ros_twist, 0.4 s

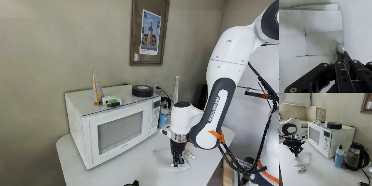R 333 31 44, -5 -4 -100, -65 76 0, 8. Camera 226 544 580, 56 -77 -31, -80 -60 6

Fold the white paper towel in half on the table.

twist: {linear: {x: -0.001, y: -0.001, z: -0.001}, angular: {x: 0.00, y: 0.00, z: 0.00}}
gripper: {position: 0.004}
